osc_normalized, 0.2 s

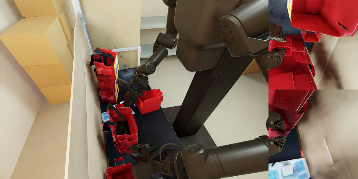R 377 73 110, 63 43 -65, 11 -88 -47, 12. L 328 284 111, 52 -47 -71, 9 -80 60, 15. Camera 357 505 784, -13 -68 -72, -98 18 0

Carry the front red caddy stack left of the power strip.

[0.007, -0.011, -0.001, 0.025, -0.006, -0.006, 0.48, 0.005, 0.006, 0.004, -0.028, -0.008, -0.001, 0.41]
